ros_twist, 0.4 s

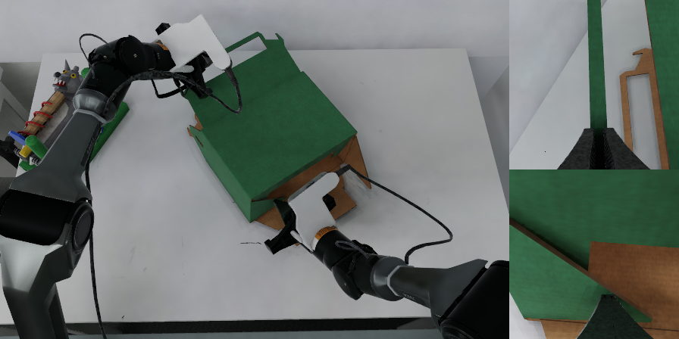R 297 -37 49, 67 52 -53, 62 -78 1, 0. L 539 100 169, 55 -44 -71, -79 -54 -29, 9. Camera 4 -3 850, 42 1 -91, 0 -100 -1

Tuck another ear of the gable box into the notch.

right_twist: {linear: {x: -0.028, y: -0.123, z: 0.029}, angular: {x: 0.01, y: -0.01, z: -0.14}}
right_gripper: {position: 0.000}
left_twist: {linear: {x: 0.004, y: -0.002, z: -0.003}, angular: {x: -0.01, y: 0.00, z: 0.00}}
left_gripper: {position: 0.000}
